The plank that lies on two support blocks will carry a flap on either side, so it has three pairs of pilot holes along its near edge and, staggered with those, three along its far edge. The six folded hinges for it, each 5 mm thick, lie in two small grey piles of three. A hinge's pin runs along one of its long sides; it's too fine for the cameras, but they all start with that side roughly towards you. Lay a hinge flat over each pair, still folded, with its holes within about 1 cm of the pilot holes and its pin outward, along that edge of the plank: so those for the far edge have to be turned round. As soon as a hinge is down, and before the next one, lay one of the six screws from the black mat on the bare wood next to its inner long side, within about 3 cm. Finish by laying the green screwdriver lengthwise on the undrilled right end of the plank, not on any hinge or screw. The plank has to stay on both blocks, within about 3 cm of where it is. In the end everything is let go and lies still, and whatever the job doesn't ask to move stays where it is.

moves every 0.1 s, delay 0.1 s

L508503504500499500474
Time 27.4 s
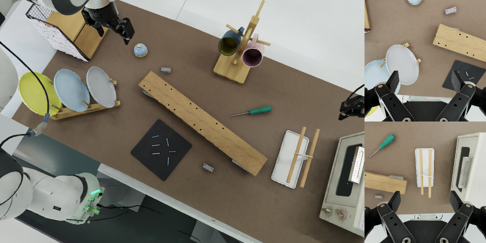C576 R624652287502600494592496460088e587609182 L446662360499600495594499467088e398605255

L516506507500498500474
L526515512501496500475
L534524517501495500490
L531523516501495500500
L530528516500496500500
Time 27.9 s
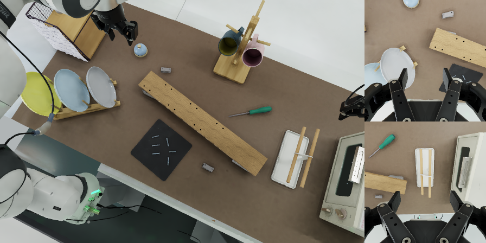C576 R624652287502600494592496460088e587609182 L452666362499600496595499469062e399606257

L529531516501496500500
L530534517501495501500
L523525513501496501500
L521528512501496501500
L520530513501496501500
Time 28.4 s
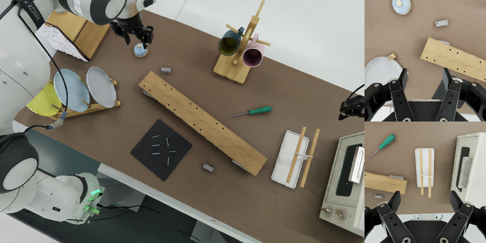C576 R624652287502600494592496460088e587609182 L461678366500600495596499472062e403609264

L522535513502495501500
L517528510502496501500
L517532509502496502500
L516535509502496502500
L518539510502496502500
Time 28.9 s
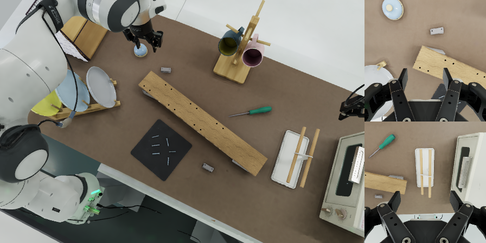C576 R624652287502600494592496460088e587609182 L468690369501600496597498476062e406611269

L514531508502497502500
L514534508502497502500
L514536509502496502500
L515541510502495502500
L511532508502496502500
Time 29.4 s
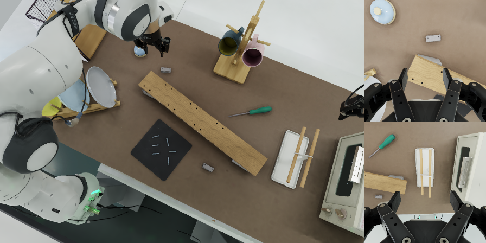C576 R624652287502600494592496460088e587609182 L474703372501600497598498480062e410615273

L511535508502497502500
L511537508502496502500
L513541508502496501500
L510532506502497501500
L509535506502496502500
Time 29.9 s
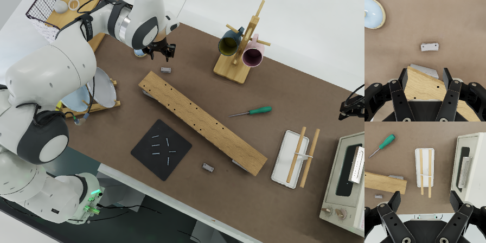C576 R624652287502600494592496460088e587609182 L478716374501600497599498483062e413618278

L509538506502495502500
L507532506502496502500
L506534505503495502500
L504532505503495502500
L503525504503496502500
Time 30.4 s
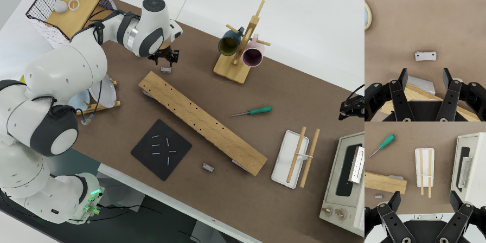C576 R624652287502600494592496460088e587609182 L481729375501600497599498488062e416623283

L501522504502496502500
L500519504502496502500
L499517505503497502500
L499515504503498502500
L499514504502498502500
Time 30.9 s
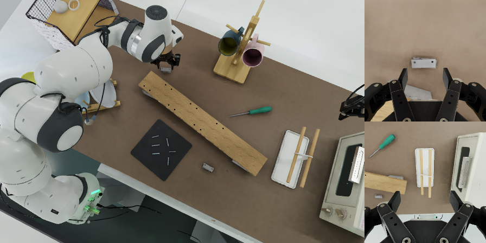C576 R624652287502600494592496460088e587609182 L482737375502600498600498491062e417625285

L498512503502498502500
L498510504502499502500
L498510504502499502500
L499510504502499502500
L499509504502499502500
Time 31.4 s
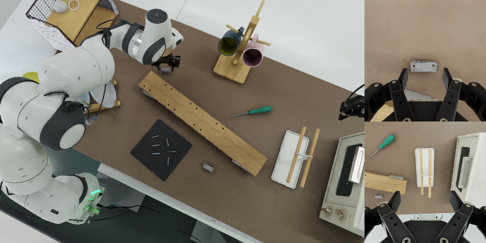C576 R624652287502600494592496460088e587609182 L482741375502600498600498492062e418626286

L499507504503499502500
L498504504503499502500
L498503503502499502500
L498502503502499502500
L498501503502499502500
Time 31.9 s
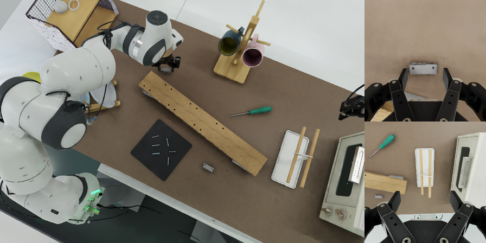C576 R624652287502600494592496460088e587609182 L482742375502600498600498492062e418627287

L498501503
L499501502
hold
hold
hold
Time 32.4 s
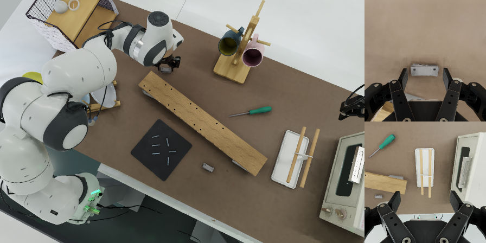C576 R624652287502600494592496460088e587609182 L482742376500600500600500493062e419627286

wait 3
L500501500
L501502500
hold
hold
L500500500500500500460
L500499500500500500460
L500498500500500500460
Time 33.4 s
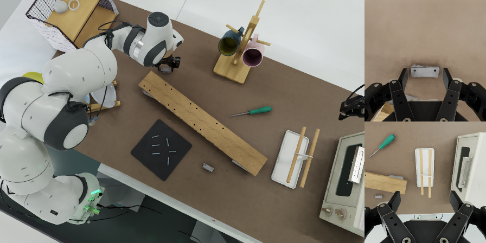C576 R624652287502600494592496460088e587609182 L481743376500600500600500493054e419627286

L500496500500500500460
L500490499500503500460
L500484499500507500460
L498471496500512500460
L497460493499517500490
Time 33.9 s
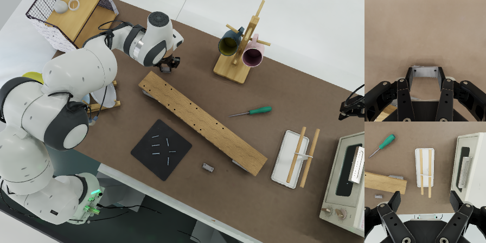C576 R624652287502600494592496460088e587609182 L482742377500600501600500491045e419626286

L488449480499520500490
L480442470499521500490
L471450460498519500490
L465460452498517500490
L463470447498516500490
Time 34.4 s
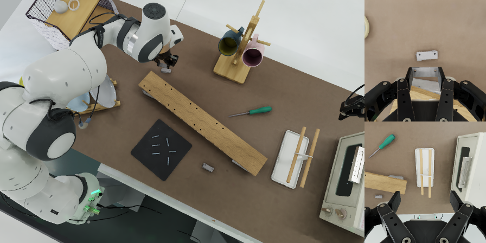C576 R624652287502600494592496460088e587609182 L479728372500600502595501470045e415620279

L472481457498512500490
L473487456498513499490
L474491456498514498490
L478494461498513498490
L478497461498514497490
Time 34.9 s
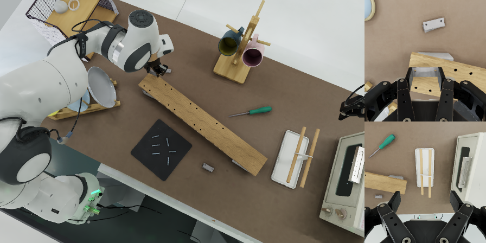C576 R624652287502600494592496460088e587609182 L469723360498600501590503456045e408611267

L480499464499515497490
L484499469499514497490
L486502472499512497490
L489503476499511497490
L491504479499509497490
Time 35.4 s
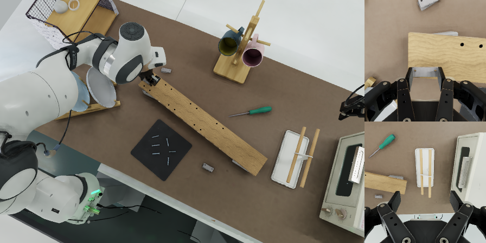C576 R624652287502600494592496460088e587609182 L463724351497600501582503443045e404608260

L494505483498507497490
L496504486498504497490
L498504489499503497490
L500501491499503497490
L500502492499502497490
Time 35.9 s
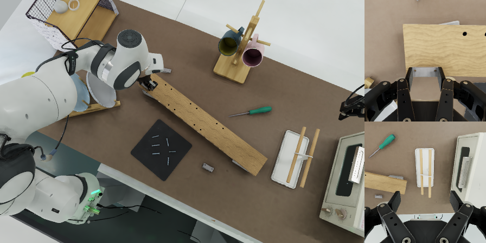C576 R624652287502600494592496460088e587609182 L461728348497600501579503439045e403607259

L500503492498502497490
L500503493498502497490
L501501494498502497490
L501500495499502497490
L502499495499502497490
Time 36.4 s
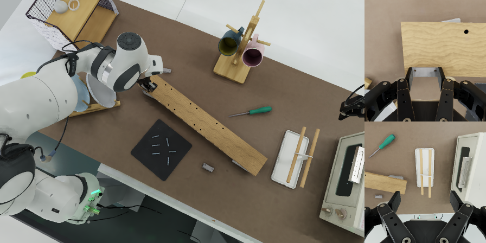C576 R624652287502600494592496460088e587609182 L461730347497600501579503439045e403607259

L502499495498502497490
L501498494498502497490
L501498495499502498490
L500498496
L500497497
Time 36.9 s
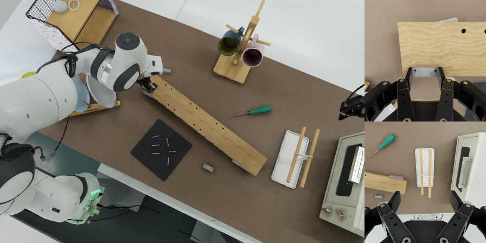C576 R624652287502600494592496460088e587609182 L461730347500600500578500438045e403607259

L499497497
L499497498
L498497499
L499498500
hold
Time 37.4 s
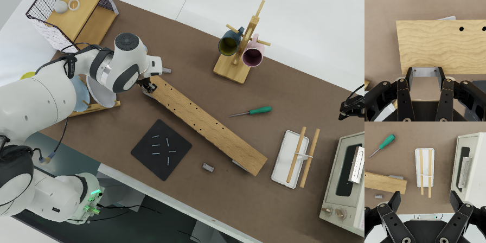C576 R624652287502600494592496460088e587609182 L461729346500600500578500437045e403607258

hold
hold
hold
L500501500499500500517
L500500500499500500517
L500498501499500500517
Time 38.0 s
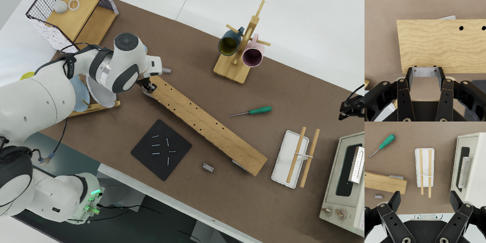C576 R624652287502600494592496460088e587609182 L461729346500600500578500437047e402607258

L500496501500500500514
L501491498500503500500
L502485495500506500500
L504482481499510500460
L506481467499514501460
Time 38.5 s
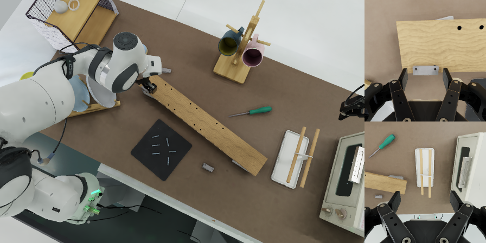C576 R624652287502600494592496460088e587609182 L461728346501600500576500435062e402606256

L507485455499515501461
L508490447500514501476
L506494448500512501493
L505497448500511501500
L505500449500511500500
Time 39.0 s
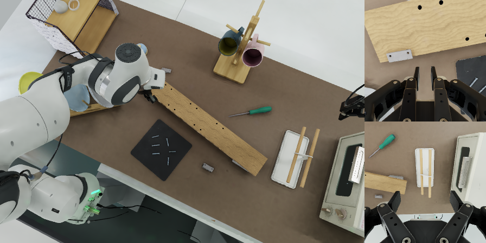C576 R624652287502600494592496460088e587609182 L465724331500600499563499423022e399604247

L506502449500511500500
L505501462501508500500
L506503463501508500500
L507506462501509499500
L509509457501511499500
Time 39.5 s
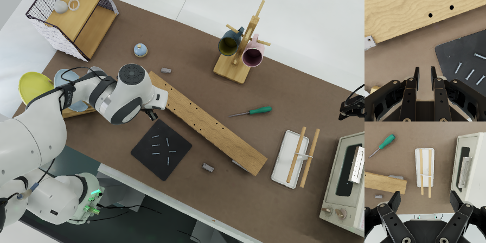C576 R624652287502600494592496460088e587609182 L467725315499600499554499416022e396603238

L507507465501508499500
L506511465502510499500
L506514465502511499500
L506513469501510499500
L505517472501512499500
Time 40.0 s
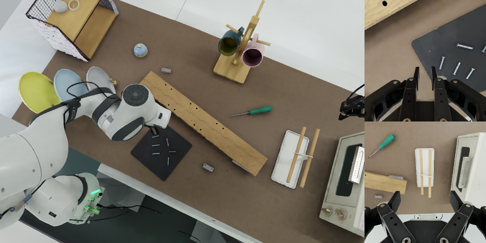C576 R624652287502600494592496460088e587609182 L470731302499600499543499409022e395603234

L505517477501513499500
L505515483501511499500
L505516487500510499500
L506516490500509499500
L506515493500507500500
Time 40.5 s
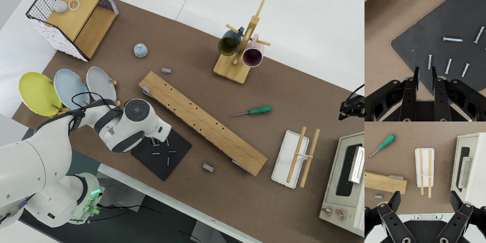C576 R624652287502600494592496460088e587609182 L470737295500600500529501404022e395603233

L507516494499505500500
L508516496499503500500
L508516497
L508515498
L508515498
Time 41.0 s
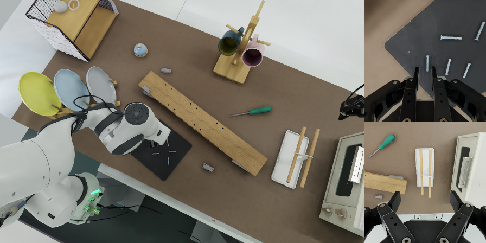C576 R624652287502600494592496460088e587609182 L470740294500600500526500403022e396603235

L508513498
L508512498
L507509499
L507508499
L507506499
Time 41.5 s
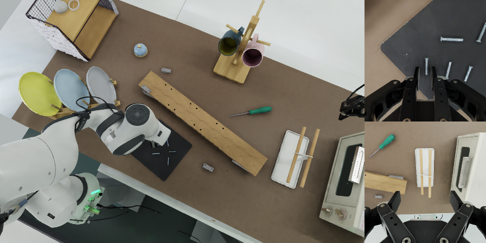C576 R624652287502600494592496460088e587609182 L470743294500600500526500403022e398603237

L507506499
L506505499
L506505500
L506505500
L505504500
L504502501
L503500502
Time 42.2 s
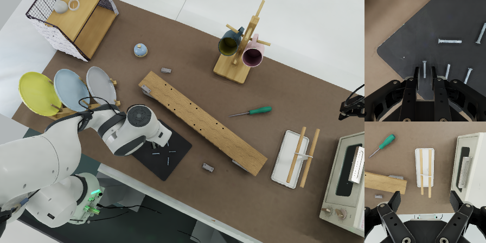C576 R624652287502600494592496460088e587609182 L471744293500600500524500403022e399604238

L503499502
L502500502
L500499501
hold
hold
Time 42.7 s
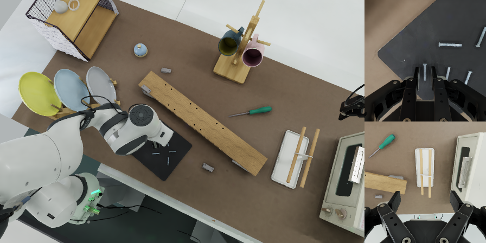C576 R624652287502600494592496460088e587609182 L472744294500600500524500403022e400604239

hold
hold
hold
hold
L499499499500500500478
L499499499500500500478
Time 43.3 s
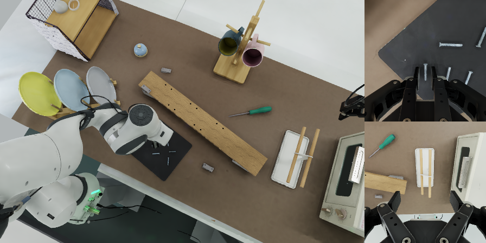C576 R624652287502600494592496460088e587609182 L472744294500600500525500403022e399604239

L499498499500500500478
L499496499500500500494
L499490499500497500500
L498483500500495500500
L498472505500491500500
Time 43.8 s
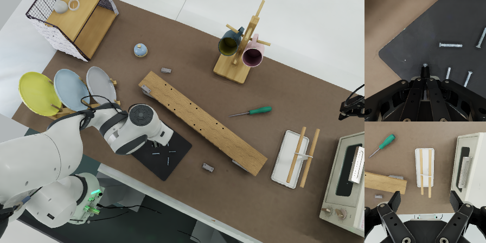C576 R624652287502600494592496460088e587609182 L472744294500600500526500403003e399604239

L497461510500488500498
L495454523500485500498
L493452534501484499498
L491459542501485499498
L489468546500487500498
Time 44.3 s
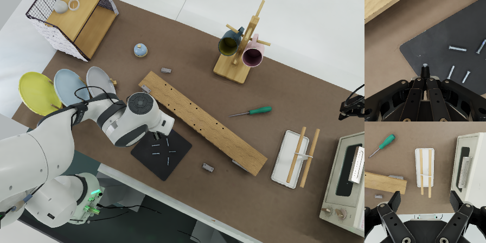C576 R624652287502600494592496460088e587609182 L472733301500600500540500408003e396603236

L490476544500489500498
L491483544500489501498
L494488546499489501498
L496493545499490501498
L497496548498490501498
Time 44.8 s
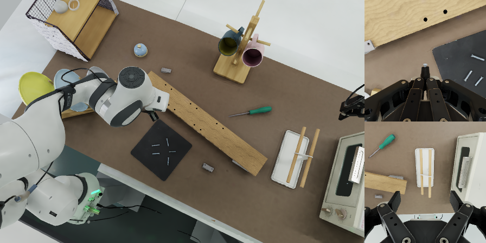C576 R624652287502600494592496460088e587609182 L469724318501600501554501416003e396603239

L498499549498490501498
L498500548498490501498
L498501549498489501498
L498502549498488501498
L499502538498491501498
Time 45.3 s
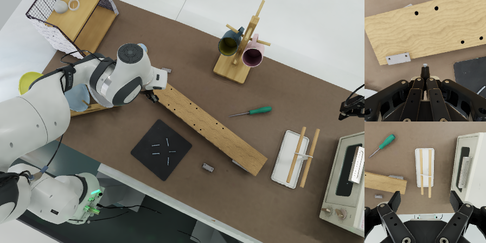C576 R624652287502600494592496460088e587609182 L467723335501600501565500424003e400605249

L500503534498490501498
L500504530499490500498
L500502524499491500498
L499503521499492500498
L499504519499493500498
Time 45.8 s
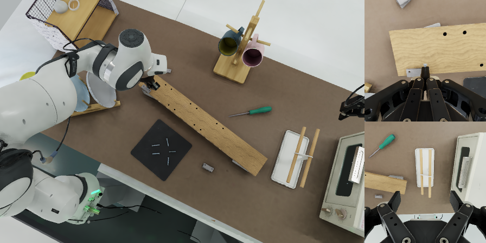C576 R624652287502600494592496460088e587609182 L466724346500600501574500433003e403607257

L499504517499494500498
L500506513499496500498
L500507510
L501508507
L501506506
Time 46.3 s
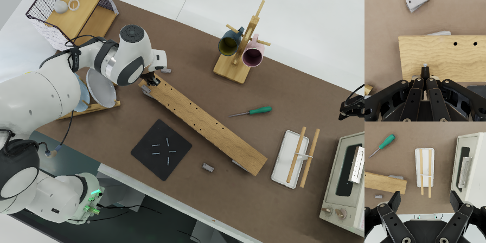C576 R624652287502600494592496460088e587609182 L466727350500600500578500437003e405608261

L501506505
L501506506
L501504505
L501503505
L501501505
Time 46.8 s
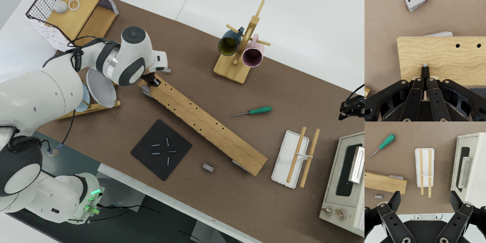C576 R624652287502600494592496460088e587609182 L466729351500600499578500438003e405609263

L501500505
L501500505
L501500505
L500500504
L501500502
hold
L502500500
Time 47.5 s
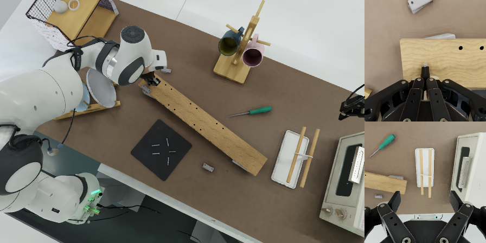C576 R624652287502600494592496460088e587609182 L465730352500600500579500438003e405609264

hold
hold
hold
hold
L500499500500500500520
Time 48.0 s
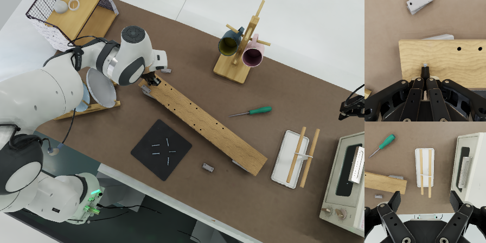C576 R624652287502600494592496460088e587609182 L466730352500600500578499438003e405609264

L500499500500500500520
L500497500500500500520
L500495499500500500508
L501489501500497501500
L502483502500495501500
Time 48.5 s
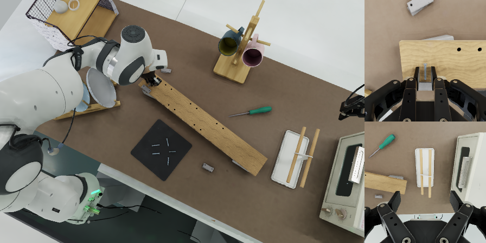C576 R624652287502600494592496460088e587609182 L466729352501600500578499438022e405609264

L509481513499490501540
L515481522499486501540
L522490531499485501540
L526500537499485501527
L527509536498487501514
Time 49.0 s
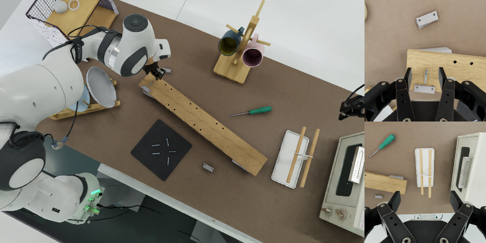C576 R624652287502600494592496460088e587609182 L470723359501600502585500448055e407611267

L528519535497487501500
L528525534497486501500
L522522527498488502500
L518525521499488502500
L513524516499487502500
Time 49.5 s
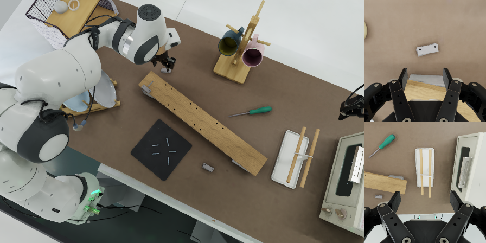C576 R624652287502600494592496460088e587609182 L479730372502600500593498462063e413619280

L509518511499489502500
L506516508500490502500
L505514506501491502500
L503513504501492501500
L503511503501494501500
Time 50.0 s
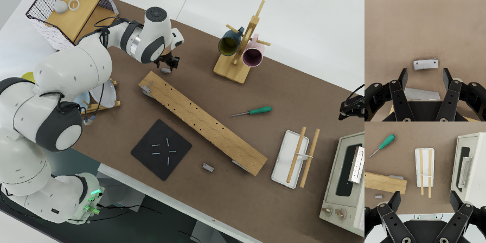C576 R624652287502600494592496460088e587609182 L481738375501600499596499474063e417625286

L502509502501497501500
L502508502
L502506501
L502506501
L501506501
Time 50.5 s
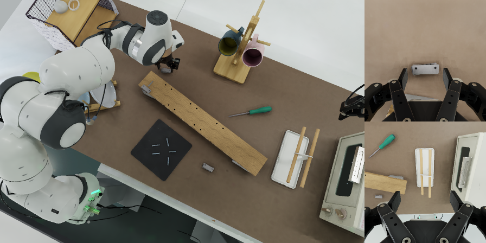C576 R624652287502600494592496460088e587609182 L482742376501600499597499476063e418627287

L501505501
L501503501
hold
hold
hold
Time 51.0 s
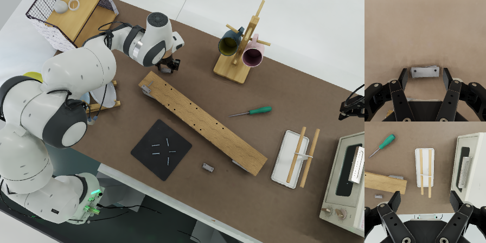C576 R624652287502600494592496460088e587609182 L482744376501600499597499476063e418628288

hold
hold
hold
hold
L498499500
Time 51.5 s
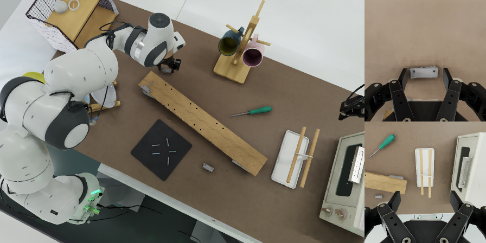C576 R624652287502600494592496460088e587609182 L482744376500600500597500477063e419628287

L498499499
hold
hold
hold
L499499499500500500460
L499499499500500500460
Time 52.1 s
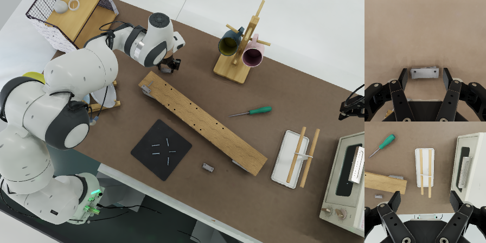C576 R624652287502600494592496460088e587609182 L482744376500600500597500477062e419628287

L499497499500500500460
L499496499500500500460
L499490498500502500460
L499484498500504500460
L500472493500507500460
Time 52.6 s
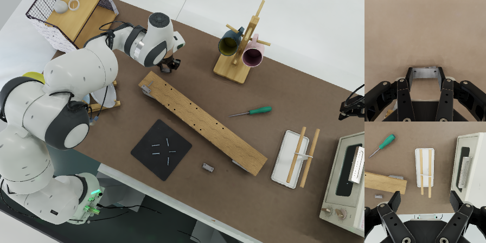C576 R624652287502600494592496460088e587609182 L482743376500600500597500477045e419627286

L500463487499511500490
L502458470499513500490
L503456456499515500490
L502464445499514501490
L500472440498513501490
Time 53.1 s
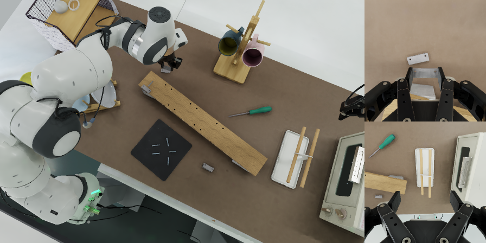C576 R624652287502600494592496460088e587609182 L485731371501600501594499467045e417622281

L498480440499511501490
L496488455499509501490
L497492456499509501490
L499494455499509500490
L502494450499510500490
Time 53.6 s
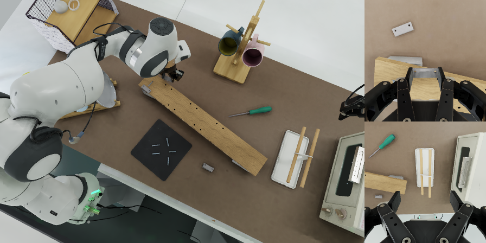C576 R624652287502600494592496460088e587609182 L486724354500600500591501458045e413614270

L501495459500508499490
L502495457500509499490
L502497455500510498490
L501498460500510498490
L502500459499511498490
